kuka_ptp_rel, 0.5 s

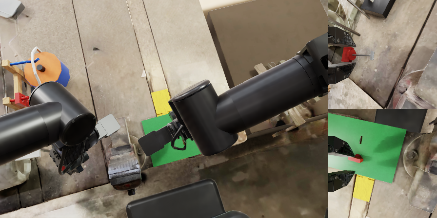R joints -111 -28 110 -130 -73 72 8, 356 -70 76, 21 2 -98, 95 25 21, 30. L joints -124 30 -135 -114 124 77 29, 327 286 76, -1 43 -90, -92 -36 -16, 34. Camera 206 16 890, 24 -6 -97, -26 -97 0

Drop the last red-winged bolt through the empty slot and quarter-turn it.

R: PTP_REL {A1 -5.70, A2 0.61, A3 6.22, A4 -10.89, A5 10.02, A6 -2.09, A7 -3.86}
R: GRIP(30.1)
L: PTP_REL {A1 -7.29, A2 10.03, A3 4.00, A4 -3.74, A5 -1.77, A6 -5.22, A7 -9.28}
L: GRIP(0.0)
